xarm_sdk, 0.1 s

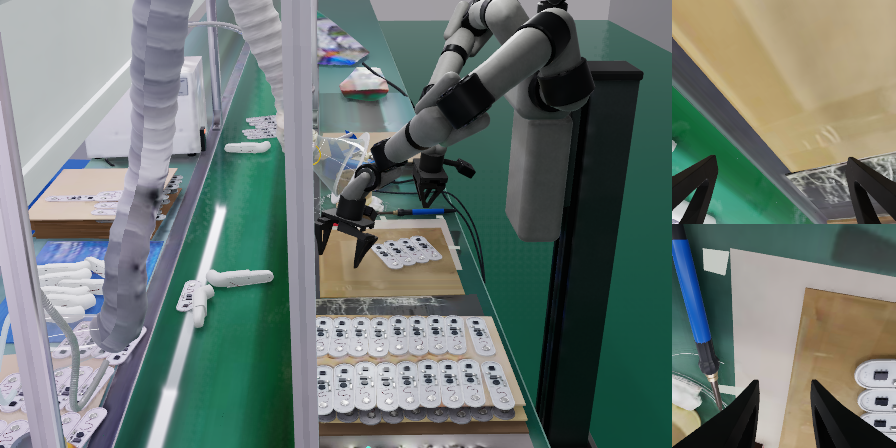R 205 -181 73, 9 -14 -99, -13 98 -15, 32. L 423 105 57, 23 14 -96, -85 50 -13, 84. Camera 462 1735 823, -2 -92 -39, -100 2 0
right.set_servo_cartesian([205.0, -181.5, 72.9, -171.1, 4.0, -171.6])
right.set_gripper_position(298)
left.set_servo_cartesian([423.1, 105.1, 57.2, -172.3, 13.5, -118.8])
left.set_gripper_position(790)

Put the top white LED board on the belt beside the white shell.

right.set_gripper_position(303)
left.set_servo_cartesian([368.1, 84.8, 50.0, -175.1, 6.6, -104.8])
left.set_gripper_position(847)
